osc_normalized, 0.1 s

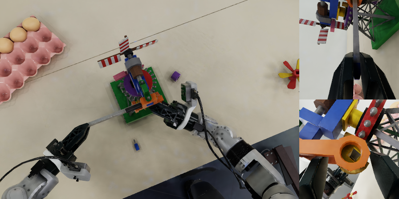R 333 -10 110, 59 72 36, 50 2 -86, 50. L 322 148 111, 52 -84 -13, -25 0 -97, 8. Camera 141 53 829, 26 -9 -96, -33 -94 0

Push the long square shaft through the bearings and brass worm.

[0.000, 0.000, 0.000, 0.000, 0.000, 0.000, -0.23, -0.004, -0.009, -0.003, 0.001, 0.002, 0.006, 1.00]
